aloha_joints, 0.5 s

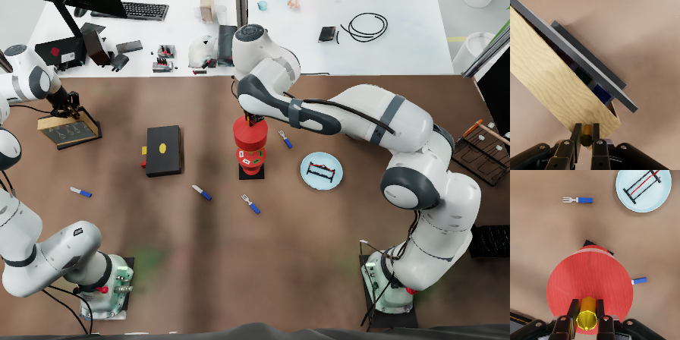R joints 37 22 16 -74 -7 96 113, 443 -20 373, 0 0 -100, -87 -49 0, 23. L joints 38 24 -24 -102 12 125 -52, 621 728 173, 0 0 -100, 88 -47 0, 15. Camera -150 -28 1208, 44 -1 -90, -1 -100 0
[0.655, 0.427, -0.417, -1.782, 0.206, 2.187, -0.915, 0.17, 0.653, 0.392, 0.280, -1.298, -0.116, 1.684, 1.966, 0.26]

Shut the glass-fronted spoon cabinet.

[0.611, 0.485, -0.392, -1.694, 0.216, 2.155, -1.036, 0.00, 0.653, 0.392, 0.280, -1.298, -0.116, 1.684, 1.966, 0.00]
